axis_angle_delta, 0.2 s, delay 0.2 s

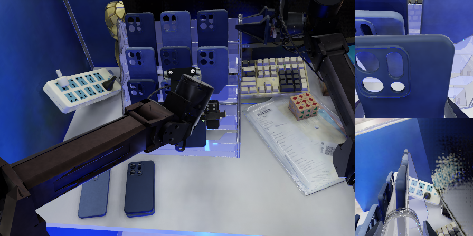R 578 -32 301, 6 100 5, 95 -5 -30, 41. L 397 92 197, 77 0 -64, 1 -100 2, 71. Camera -121 2 766, 65 15 -74, 9 -99 -12

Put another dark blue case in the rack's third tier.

right position: 0.0 0.0 0.0; rotation: 0.05 0.06 -1.00 0.2; gripper: 2.6
left position: 3.2 -3.2 2.8; rotation: 0.01 -1.00 -0.05 20.3; gripper: 5.8
